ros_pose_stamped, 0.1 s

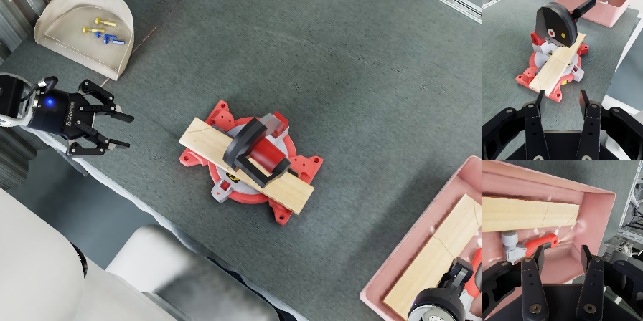R 401 -431 178, 68 -13 -72, 74 9 67, 48. L 294 176 200, 39 -72 -57, -88 -48 0, 49. Camera 138 -179 1102, 24 16 -96, 56 -83 0
right_pose: {position: {x: 0.4010, y: -0.4312, z: 0.1779}, orientation: {x: 0.642, y: 0.671, z: 0.203, w: 0.311}}
right_gripper: {position: 0.0480}
left_pose: {position: {x: 0.2939, y: 0.1764, z: 0.1999}, orientation: {x: 0.763, y: -0.452, z: 0.397, w: 0.236}}
left_gripper: {position: 0.0490}

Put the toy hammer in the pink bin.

finished: true
